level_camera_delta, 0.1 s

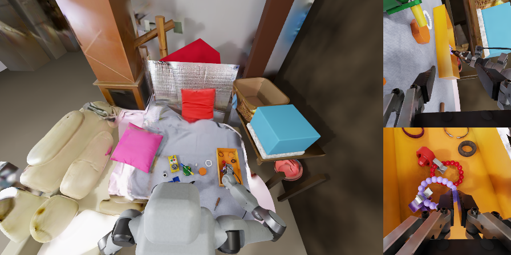R 368 1271 571, 28 76 59, 95 -15 -26, 10. L 34 1216 426, 83 16 54, 22 -97 -6, 58. Camera 1330, 1 76 65, 100 -2 0

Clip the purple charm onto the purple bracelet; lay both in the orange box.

R521512489504500510490 L500500500500500500502
